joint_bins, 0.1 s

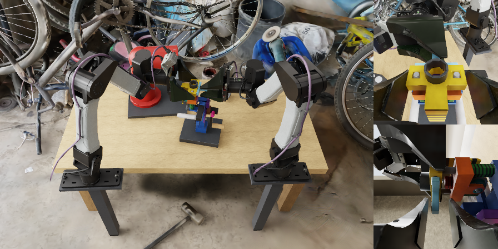R joints 18 94 30 60 -63 86, 250 -72 641, 15 99 -3, 0 -3 -100, 32. L joints -34 107 52 62 70 -5, 259 -35 646, -24 -97 4, -97 24 -1, 86. Camera -578 26 1402, 66 -3 -75, -4 -100 0

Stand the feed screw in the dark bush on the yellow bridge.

127 128 128 127 127 128 95 128 128 128 129 129 128 255
